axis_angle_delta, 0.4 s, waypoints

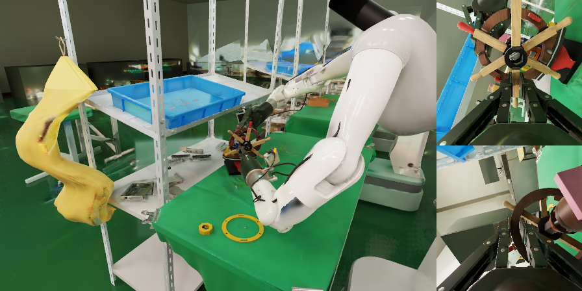R 436 61 235, 9 98 -19, -22 -17 -96, 16. L 413 114 165, 62 -78 1, -25 -21 -94, 12. Camera 2 988 551, 47 -81 -35, -86 -51 0

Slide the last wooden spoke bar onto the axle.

right position: 0.0 0.0 0.0; rotation: 0.16 0.92 -0.35 0.1; gripper: 0.0
left position: 0.3 -0.3 0.0; rotation: -0.70 0.71 0.05 0.4; gripper: 0.0
